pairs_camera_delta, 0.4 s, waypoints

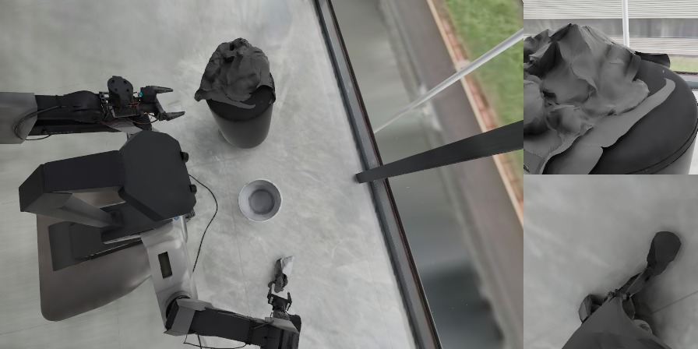R 98 634 1006, 13 -17 98, -95 -32 7, 94. L -319 -269 683, 71 -35 62, 49 87 -7, 95. Camera 1205, 0 -17 -99

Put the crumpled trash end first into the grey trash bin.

R: position x=-2 y=+1 z=+26 rotation rx=-0.1 ry=-0.7 rz=+0.3 grip=+1
